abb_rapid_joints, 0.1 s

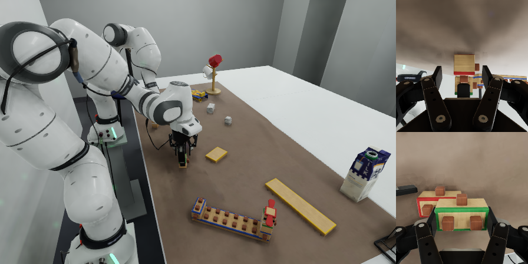R joints 7 -20 27 -157 13 137 42, 318 -195 52, 0 0 -100, -31 -95 0, 64. L joints -15 24 -36 -125 -78 143 -49, 337 -128 32, -27 -78 -56, 95 -31 -2, 62. Camera 146 -903 647, 28 80 -53, 95 -33 0
T_ROB_R: MoveAbsJ [7.1,-20.0,27.2,-156.5,13.4,137.3,41.9], vmax, fine, tool0;
T_ROB_R: g_MoveTo 64.1;
T_ROB_L: MoveAbsJ [-15.1,23.6,-36.2,-124.5,-77.9,143.1,-48.6], vmax, fine, tool0;
T_ROB_L: g_MoveTo 61.7;

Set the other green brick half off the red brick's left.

T_ROB_R: g_MoveTo 24.4;
T_ROB_L: MoveAbsJ [-16.2,26.0,-36.3,-123.0,-78.7,144.9,-46.8], vmax, fine, tool0;
T_ROB_L: g_MoveTo 61.6;
